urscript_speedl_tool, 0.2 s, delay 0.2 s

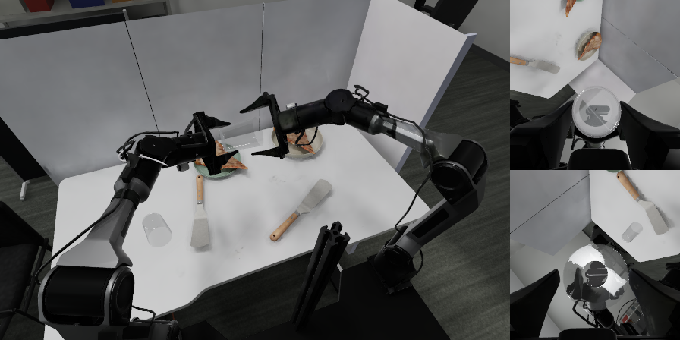R -9 478 551, -91 40 8, 26 71 -66, 99. L -67 482 530, 62 40 67, -26 -70 67, 61. Camera 822, 0 75 66, 100 0 0

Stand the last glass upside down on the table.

speedl(in_tool([-0.002, -0.006, -0.127, 0.01, 0.01, 0.00]), a=5) # right
rq_move(0) # right
speedl(in_tool([0.000, 0.000, 0.000, 0.00, 0.00, 0.00]), a=5) # left
rq_move(113) # left
